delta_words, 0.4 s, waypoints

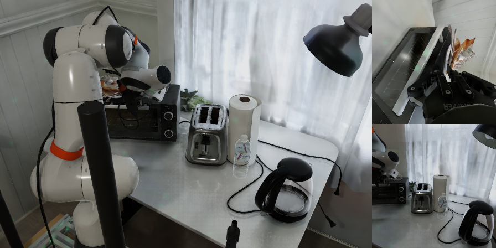R -259 700 1324, -53 58 61, -37 -81 45, 20. Camera 923, 0 54 84, 100 0 0

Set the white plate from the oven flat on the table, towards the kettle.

R left 9 down 3 away 10 tipright 1
